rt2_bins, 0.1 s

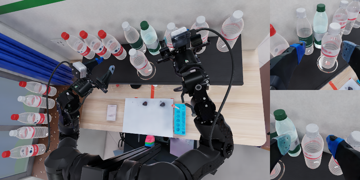R 450 -161 414, 92 32 -25, 33 -94 1, 55. L 361 82 416, 79 -57 -23, -59 -81 -2, 55. Camera 151 -212 897, 20 34 -92, 8 -94 -33

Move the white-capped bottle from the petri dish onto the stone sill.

0 128 128 128 128 128 128 101 129 118 127 128 128 122 103
